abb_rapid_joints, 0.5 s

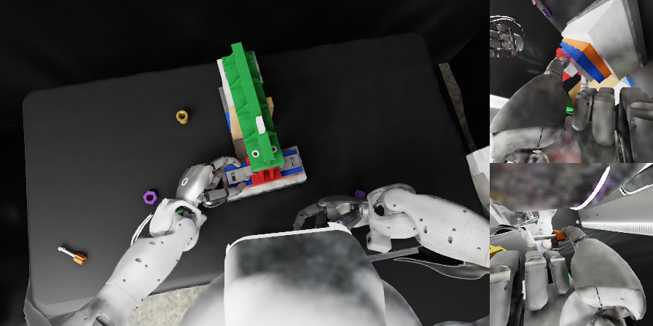R joints 50 -67 0 104 -27 35 12, 218 -82 232, -52 80 30, -38 -53 76, 18, tips -41 -83 194, -40 -112 195, -23 -78 94, -2 -80 88, 17 -86 79. L joints 24 -38 33 83 -91 -22 11, 399 37 80, 11 -86 -51, 99 13 -1, 40, tips -54 72 192, -53 122 193, -27 82 91, -7 83 86, 12 89 76. Camera 188 52 1101, 23 -3 -97, -13 -99 0
T_ROB_R: MoveAbsJ [50.0,-66.5,0.2,104.5,-27.0,35.0,11.5], vmax, fine, tool0;
T_ROB_R: g_MoveTo 18.0;
T_ROB_R: Set_thumb [-40.9,-83.0,193.7];
T_ROB_R: Set_index [-39.9,-111.6,195.1];
T_ROB_R: Set_middle [-22.5,-78.5,94.1];
T_ROB_R: Set_ring [-2.3,-79.9,88.3];
T_ROB_R: Set_little [16.7,-85.6,78.7];
T_ROB_L: MoveAbsJ [23.7,-38.0,33.4,82.6,-90.8,-22.3,11.3], vmax, fine, tool0;
T_ROB_L: g_MoveTo 40.4;
T_ROB_L: Set_thumb [-54.4,71.5,191.5];
T_ROB_L: Set_index [-53.4,122.5,192.5];
T_ROB_L: Set_middle [-27.3,81.8,90.8];
T_ROB_L: Set_ring [-7.3,83.2,86.1];
T_ROB_L: Set_little [12.1,88.6,76.0];

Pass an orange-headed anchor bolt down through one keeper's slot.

T_ROB_R: MoveAbsJ [50.4,-66.1,-0.1,104.4,-26.2,36.1,11.8], vmax, fine, tool0;
T_ROB_R: g_MoveTo 9.1;
T_ROB_R: Set_thumb [-41.0,-82.8,193.8];
T_ROB_R: Set_index [-39.7,-111.0,194.9];
T_ROB_R: Set_middle [-22.5,-78.4,94.2];
T_ROB_R: Set_ring [-2.3,-79.9,88.4];
T_ROB_L: MoveAbsJ [23.7,-39.3,33.4,84.0,-89.9,-21.2,11.6], vmax, fine, tool0;
T_ROB_L: g_MoveTo 42.8;
T_ROB_L: Set_thumb [-54.3,71.9,191.5];
T_ROB_L: Set_index [-53.2,121.9,192.4];
